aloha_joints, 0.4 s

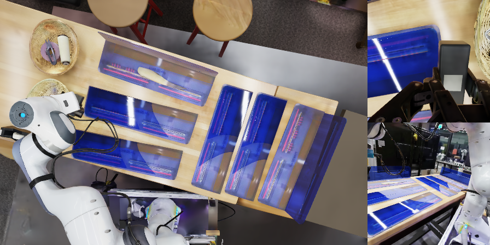R joints 10 20 22 -99 -6 119 60, 563 325 122, -1 3 -100, 46 89 2, 35. Camera 650 -110 1101, -16 0 -99, 0 -100 0
[0.182, 0.349, 0.377, -1.725, -0.105, 2.076, 1.044, 0.41]

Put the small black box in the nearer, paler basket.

[0.294, 0.517, 0.367, -1.469, -0.186, 1.972, 1.141, 0.00]
